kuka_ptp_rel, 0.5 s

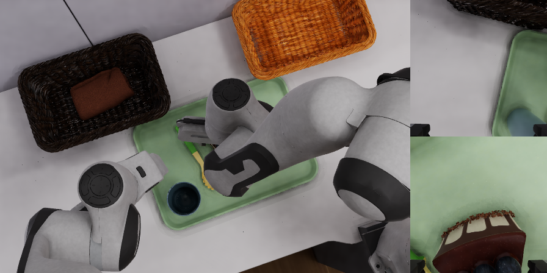R joints 26 35 12 -135 11 164 95, 347 -28 55, -19 8 -98, -41 -91 0, 78. L joints -19 -8 -5 -169 -2 161 9, 303 204 192, 0 0 -100, 26 -97 0, 77. Camera 208 71 1427, 12 -5 -99, -32 -95 1

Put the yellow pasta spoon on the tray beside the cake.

R: PTP_REL {A1 8.18, A2 -17.53, A3 -6.28, A4 -6.63, A5 -7.34, A6 -6.27, A7 10.50}
R: GRIP(77.5)
L: GRIP(78.0)
